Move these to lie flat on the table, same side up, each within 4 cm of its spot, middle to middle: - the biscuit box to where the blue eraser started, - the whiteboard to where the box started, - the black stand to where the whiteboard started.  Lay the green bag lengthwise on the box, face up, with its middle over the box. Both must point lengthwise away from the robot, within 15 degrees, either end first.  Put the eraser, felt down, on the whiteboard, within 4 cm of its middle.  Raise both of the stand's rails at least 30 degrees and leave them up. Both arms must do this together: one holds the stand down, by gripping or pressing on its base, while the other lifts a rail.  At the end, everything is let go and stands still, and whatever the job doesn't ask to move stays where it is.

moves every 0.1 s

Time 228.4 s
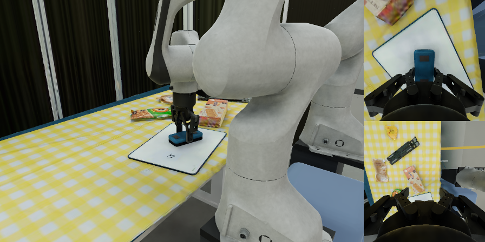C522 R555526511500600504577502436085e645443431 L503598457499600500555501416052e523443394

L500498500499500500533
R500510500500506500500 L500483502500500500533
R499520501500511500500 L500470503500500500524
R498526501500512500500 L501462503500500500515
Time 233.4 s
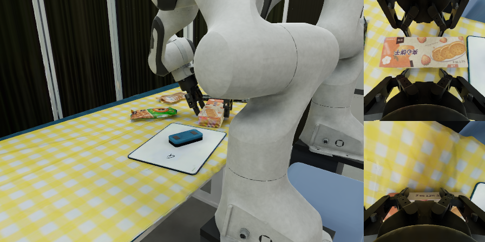C522 R548599515500600500472500404085e597442479 L522599522543589488472500404085e508481429

R493499503 L507500498
R493500503 L508500497
R494500503 L507500497
R495500503 L506500498
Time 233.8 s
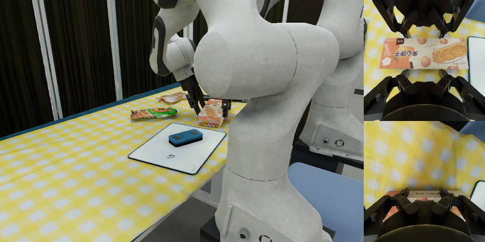C522 R547599515501600499473500404085e596442479 L523599522543590488472501404085e508480428

R496500503 L506500498
R496500503 L506500498
R496500503 L506500498
R496500503 L506500498
R496500503 L506500498
R496500503 L506500498
R496500503 L506500498
R496500503 L506500498
R496500503 L506500498
R496500503 L506500498
R496500503 L506500498
R496493503 L505494498
R496487503 L505487498
R494477500501499501500 L503477495
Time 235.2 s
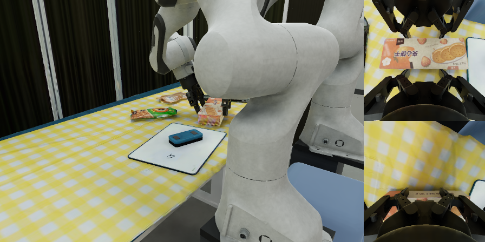C522 R546596515501600499473500404085e598441477 L523596522542590489472501404085e508478427

R492472496 L501472491499498499500
R488473489501497501500 L496474483499496499500
R484476486500495501500 L492478478499495500500
R480485481500494502500 L488487473500494500500
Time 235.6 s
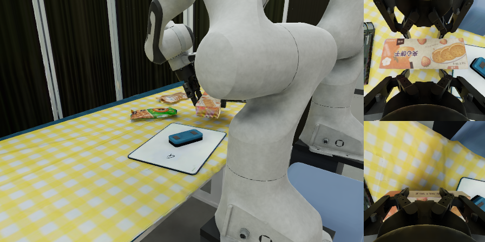C522 R542587510500600500478500402085e602437466 L518587516542590490478500403085e508469421

R479491480500494502500 L487493472500493500500
R478497479500494502500 L486499471501493500500
R478498480501494503500 L486499472501494501500
R477498481501494503500 L486498473501493501500
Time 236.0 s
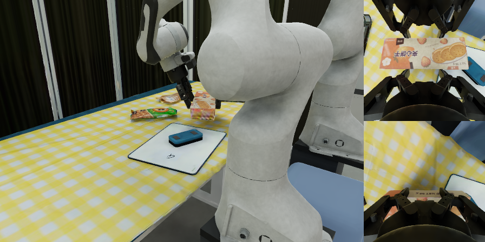C522 R534585501498600500488500401085e602437463 L510586505541591495487500401085e507461413

R477499480500494502500 L486499472500493500500
R476499479500494502500 L485500472500493500500
R476499479500494502500 L485500472500494501500
R476498479500494503500 L485499472501494501500
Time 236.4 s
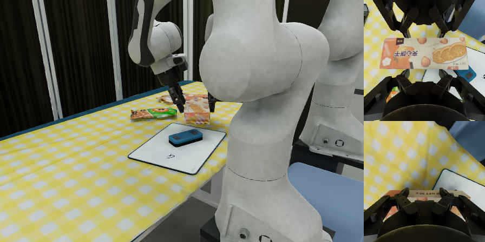C522 R526585492495600500498500400085e600437463 L502586493540591499497500400085e507455406

R477498479500493502500 L486499473501493501500
R476499479500493502500 L485499473500493501500
R476499479500494502500 L485499473500493501500
R476499479500494502500 L485499473500493501500
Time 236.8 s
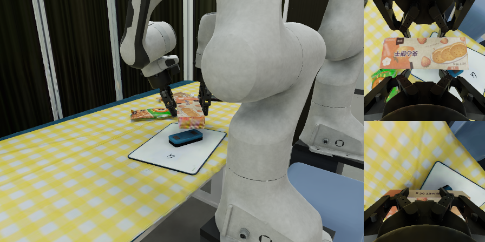C522 R518585483493600499508500400085e597438463 L494585482538592503507500400085e508450399

R475498478500494503500 L485499472501493500500
R475499478500494502500 L485499473500493501500
R475499479500493502500 L485499474500493501500
R475499479500493502500 L486499474500494501500
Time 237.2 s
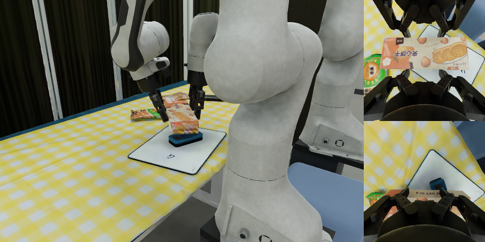C522 R510586474491600498518500402085e593440464 L486585470536593506517500401085e509447393

R476498478500494502500 L486499473500493500500
R475498478500494502500 L485499473500493501500
R475499478499494502500 L485499473500493501500
R475499478499493502500 L485499473500493501500
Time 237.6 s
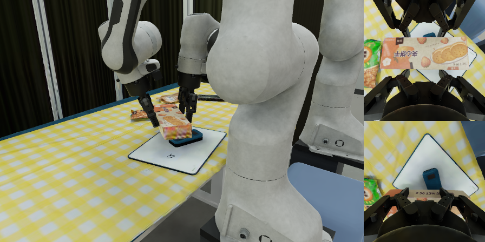C522 R502585466489599497526500403085e589441465 L479585460534594509526500403085e510444388

R475499477499493502500 L485500473500493501500
R475498478500494502500 L485500474500493501500
R476499479500494502500 L487499475500494501500
R475499478500494502500 L486499475500494501500
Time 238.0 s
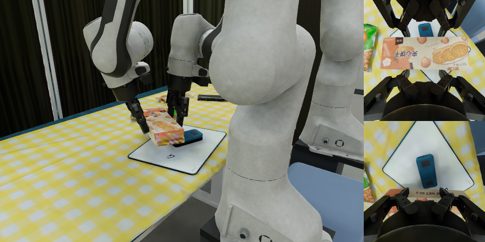C522 R493585455487599495537500407085e583444466 L470585447531594512536500407085e511442383

R475499478499494502500 L485499474500493501500
R474499477499493502500 L485500474500493500500
R475499478500493502500 L486499474500493500500
R475499477500493501500 L486499474500493501500
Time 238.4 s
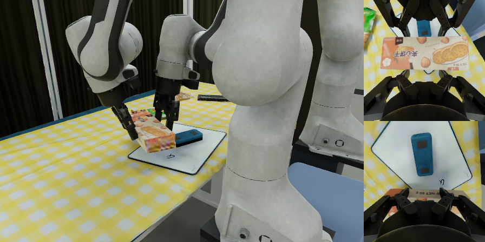C522 R484586446485599492546500411085e577447467 L462585435528595514546500411085e511441380

R474499476499493501500 L485499474500493501500
R473499477499493502500 L485499474500493501500
R473499477499494502500 L485499474500493501500
R474499476500494502500 L486499474499493501500
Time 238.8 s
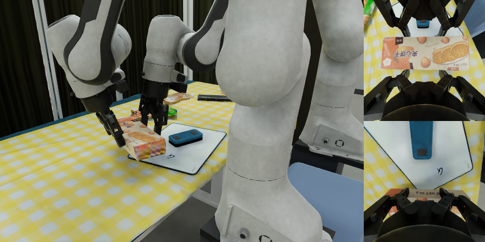C522 R475586436484598489555500416085e571451466 L454585423525596517555501416085e511440376

R474498476499493501500 L485500474499493501500
R474499476499493502500 L485500475499494500500
R474499477499493502500 L486500476500494500500
R474499475499493502500 L485500474500493500500
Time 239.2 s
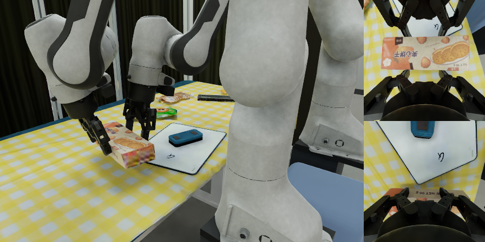C522 R466586426483598486563500422085e564456465 L447585411521596518563500422085e510440373

R473499475499493501500 L484500473499493500500
R473499475499493501500 L484500474499493501500
R474499476499493501500 L485500476499493501500
R474498476499493502500 L485500476499493500500
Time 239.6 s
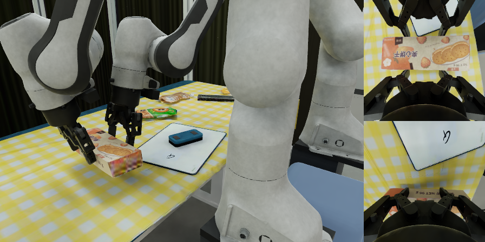C522 R457586416484597483571500429085e558463464 L439585400518597519571501429085e508441370

R474498475499493502500 L485500476499494500500
R474502475499494501500 L485504476499493500500
R475506475499494501500 L485507476499493500500
R483504485500496501500 L492506487500496500500
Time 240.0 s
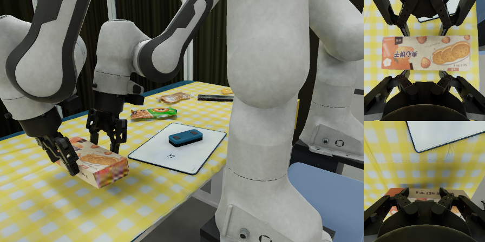C522 R448587406484597480577499436085e552470461 L432586388515597518577500436085e504442369

R487509490500497501500 L495511493500498500500
R490512492500497501500 L498514495500497500500
R487516489499497501500 L496518491500497500500
R490510492 L497510496
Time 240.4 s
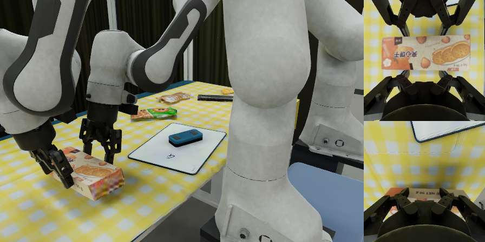C522 R445593403484596478579499439085e548476460 L430592385514597518579500439085e499444370

R493505497 L500507501
R496506498 L502508503
R497509497 L503512501
R495508497 L502510501
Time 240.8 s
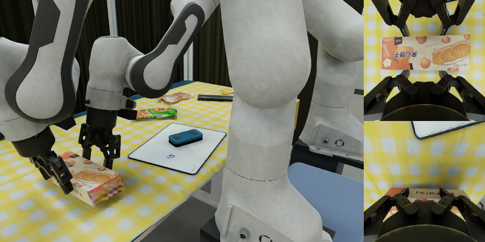C522 R444596403485596478579499439085e546479459 L429595384514597518579500439085e496446370

R495505498 L502507502
R495505498 L502506502
R496507498 L502508502
R496507498 L502507502
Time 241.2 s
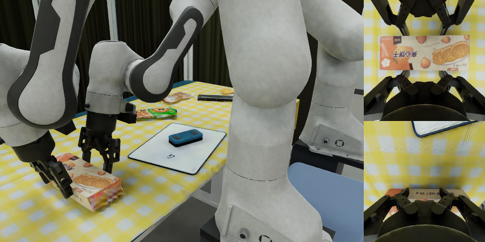C522 R444599403484596478579499439085e545480459 L429598384514597518579500439085e494447371

R496503498 L503504503
R496500498 L502501503
R497499498 L503500503
R497499498 L503500502
R497499498 L503500502
R497499498 L503500503
R497499498 L503500503
R497499498 L503500502
R497499498 L503500502
R498499498 L503500503
R498499498 L503500503
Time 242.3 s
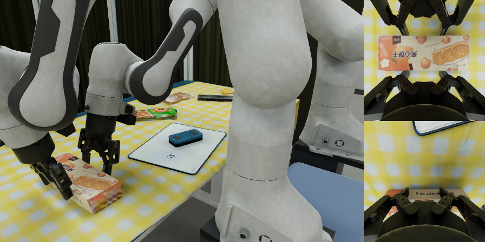C522 R443599403484596479579500439085e545481459 L429598384514597518579500439085e493448371

R498499498 L503500503
R498499498 L504500503
R498499498 L504500503
R498499498 L504500503
R498499498 L504500503
R501498502 L501499499
R504498506 L498499495
R508496511 L495495492
R512494515 L492492489
R517487519 L493479491
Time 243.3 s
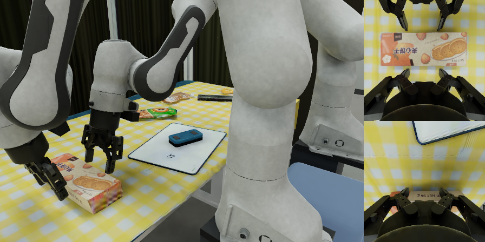C522 R446597406483596478579500439085e547477461 L427596381514597519579500439085e495447370

R521481522 L496468493
R523478525 L499463500
R523479525 L501467505
R523484525500497499500 L506484518499503501500
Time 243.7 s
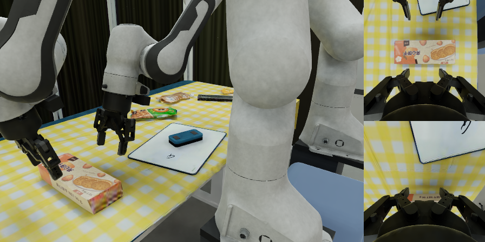C522 R453589416483596478579500439085e555467467 L426583383514597519578501438085e503442367

R525487526501496499500 L509496527498505502500
R527492528501493500500 L512503533498504502500
R527494528502490500500 L510502532498504502500
R527498528501490500500 L509500530499504502500
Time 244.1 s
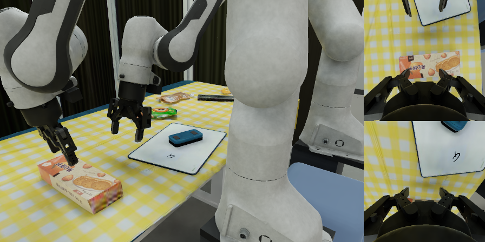C522 R460585425484596479585502447085e561461472 L430583395514598517574501433085e506441370

R527499529502490500500 L509501529499504502500
R528500528502489500500 L510502531499505502500
R527500528502489500500 L510501531499505502500
R527500528501489500500 L509501531499504503500
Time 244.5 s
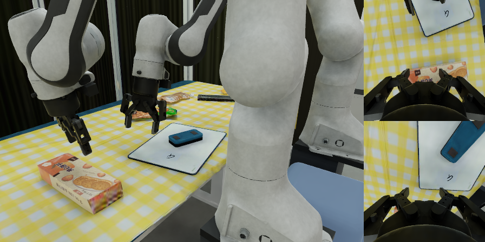C522 R469585437487597479592504461085e568457477 L435583409513598515569501427085e507441373

R527500528501489500500 L508501530499504503500
R528500528502490500500 L509502530498504502500
R528500527502490499500 L508502531498504502500
R528500527502489499500 L508502532499505502500
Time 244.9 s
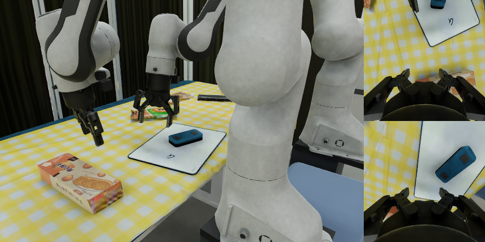C522 R480585450489597479597506477085e576453482 L440584424511599512562502422085e508442378

R527500528501489500500 L508502531499505502500
R528500529501489500500 L508502530499504502500
R529501527502489500500 L507501532499504502500
R528500527502490499500 L508502532499504502500
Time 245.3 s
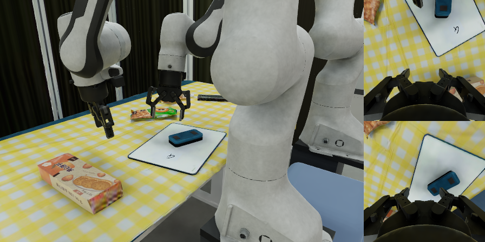C522 R489584462491598480599507493085e583450486 L444584438510599510556502417085e507443382

R527500526502490499500 L508502532499505502500
R528501527502489500500 L508502531499505502500
R528501528502489500500 L508501532499504502500
R529501527501490500500 L507501532499504502500
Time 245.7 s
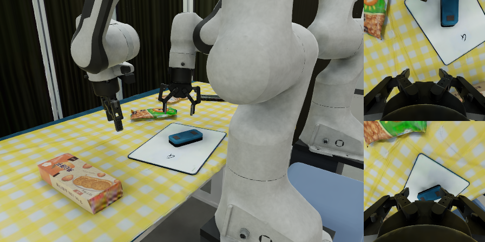C522 R498584473493598482599508509085e590447487 L448585452509599508550503413085e507445388

R527500527501490499500 L508501532499504502500
R528501527502489499500 L508502532499504502500
R528501526502489499500 L508502532499505502500
R528501526502489500500 L508502532499505502500
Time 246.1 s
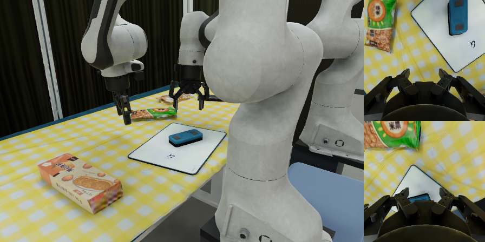C522 R508584485495598483597509524085e596445487 L453586465507600506543503410085e506448393

R528501527501489500500 L507501532498504502500
R528501527501490500500 L507501532498504502500
R528501526502490499500 L508501533499505502500
R528501525502489499500 L508502532499505502500
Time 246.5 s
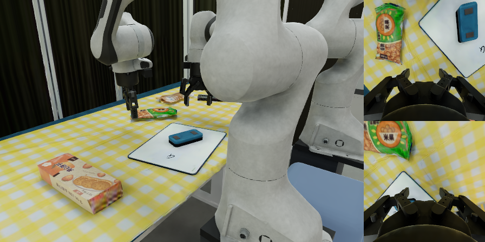C522 R517584497496599485592509539085e602443487 L457586479505600504536502407085e506452400

R528501525502489499500 L508502532499504502500
R529501526501490499500 L507501533499504502500
R529501526502489499500 L507501533499505502500
R528501525502489499500 L508501532499505502500
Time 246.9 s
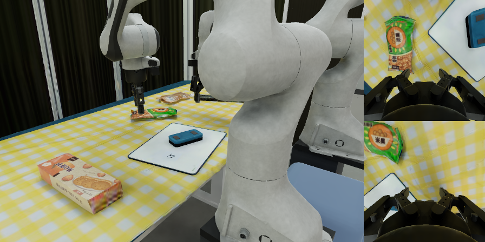C522 R526584508498599487584509553085e606442486 L461587493503600503529502404085e505457407

R528501525502490499500 L508501533499504502500
R528502526501490499500 L508501533499504502500
R528502526501489500500 L507502532498504502500
R527502525501489500500 L507502533499505502500
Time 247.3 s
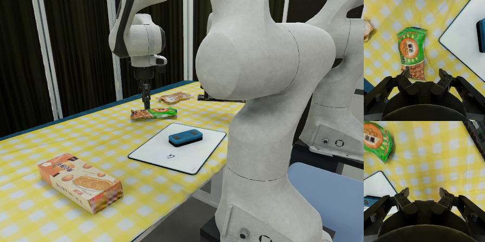C522 R536584520498599489575508566085e610441486 L465587507501600501522501402085e506462414

R528501525502489499500 L507501533499505502500
R528501525502489499500 L503500519
R528501525501490499500 L499500505
R528502526501490499500 L496500497
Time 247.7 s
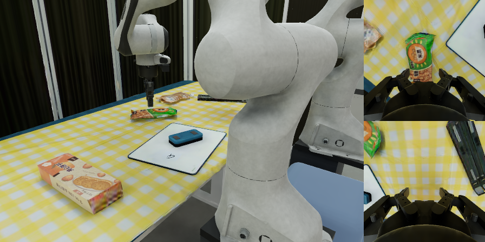C522 R545583532499600492564506577085e614441486 L467588513500600500519500402085e506466418

R527502525501489499500 L497500499
R525502524501489500500
R526502525500490500500
R527502525501490500500 L498499500
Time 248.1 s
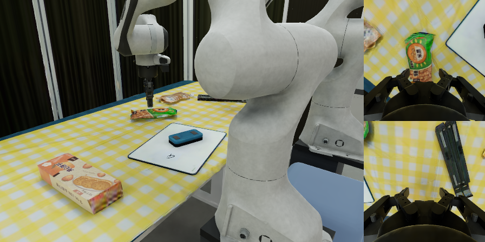C522 R554583544499600495551505586085e618442489 L467588513500600500519500402085e506466418

R527503524501489499500 L498499500
R526502524501489499500
R525502524500489500500
R526502525500490500500
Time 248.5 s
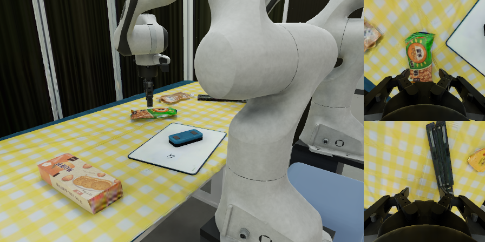C522 R564583555499600497537503593085e623444492 L467587513499600500519500402085e506466418

R527503524501490500500
R516502512500494499500
R514502510500494499500
R514502512500493499500
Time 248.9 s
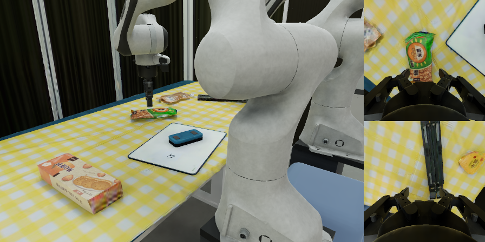C522 R570583563499600499527501596085e626445494 L467587513499600500519500402085e506466417

R518502516500494500500
R513503507499496500500
R509502503500497499500
R508501503500496498500
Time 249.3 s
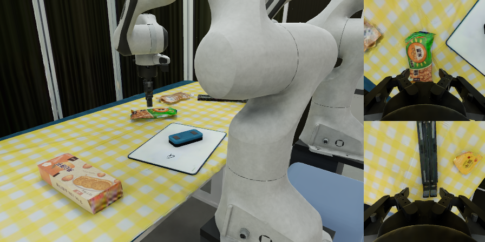C522 R573583567499600500521500598085e629447496 L467587513499600500519500402085e506466417

R511501506500496499500
R511502505499497499500
R508503503
R508503502499498499500
